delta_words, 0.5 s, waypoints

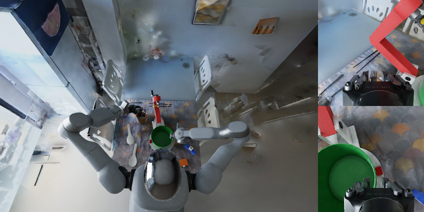R 152 1333 465, -9 96 27, 99 11 -6, 30. L -122 1215 677, 57 66 49, 67 -3 -74, 31. Camera 1425, 2 87 50, 100 -2 0

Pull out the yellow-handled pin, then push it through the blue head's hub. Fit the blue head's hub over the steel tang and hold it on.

R right 9 up 59 near 2 tipaway 3 ccw 3 tipleft 1 open 3 L right 15 up 16 near 11 tipaway 7 cw 2 tipright 9 open 1
